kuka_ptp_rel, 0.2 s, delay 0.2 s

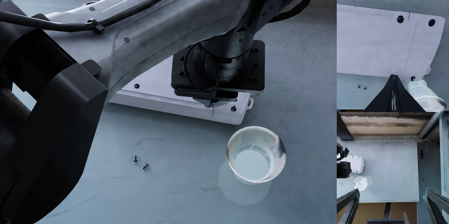R joints -13 78 99 -83 -6 -11, 283 -275 308, 48 0 -88, 0 -100 0, 98. L joints -41 128 108 -71 0 -40, 326 -49 54, -2 1 -100, -1 -100 -1, 3. Camera 1 -1 719, 41 0 -91, 7 -100 3

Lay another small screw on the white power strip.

R: GRIP(98.2)
L: PTP_REL {A1 0.03, A2 -0.20, A3 -0.18, A4 0.02, A5 0.00, A6 0.03}
L: GRIP(0.0)
